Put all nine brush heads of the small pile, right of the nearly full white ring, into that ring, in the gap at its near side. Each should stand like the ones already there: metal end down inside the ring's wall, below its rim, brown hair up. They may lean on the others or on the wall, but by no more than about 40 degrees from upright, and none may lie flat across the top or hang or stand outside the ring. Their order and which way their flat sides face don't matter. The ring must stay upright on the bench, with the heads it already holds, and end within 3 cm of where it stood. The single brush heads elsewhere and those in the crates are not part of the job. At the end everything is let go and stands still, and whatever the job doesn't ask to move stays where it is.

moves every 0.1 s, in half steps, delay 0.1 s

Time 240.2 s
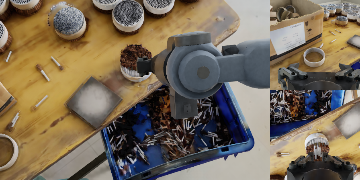C571 R505706338475587543404484475021e613639317 L427709268495557582600497508104e490673138

R492508492510496493500
R493508495513496490500
R495512498517494486500e453470523
R493512497518492484500e447460527
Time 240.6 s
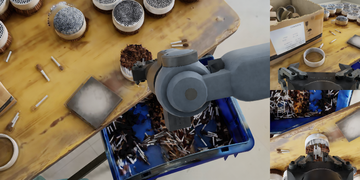C571 R504708337479584549404492472021e608638320 L427709268495557582600497508104e490673138

R498504505514494489500
R498502504504498495500
R500500504e494488504
Re496488505
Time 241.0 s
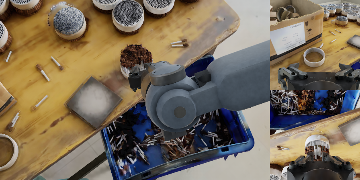C571 R504709337483582554405501469021e602633323 L427709268495557582600497508104e490673138

hold
hold
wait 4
R501518498
R502534495
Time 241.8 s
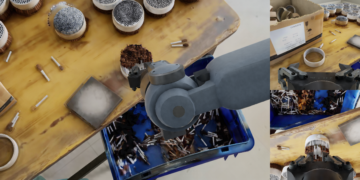C571 R503710338482582555405500469021e601632323 L427709268495557582600497508104e490673138

R503538493
R502530495e489484506
R502518496e485470509
R503506503
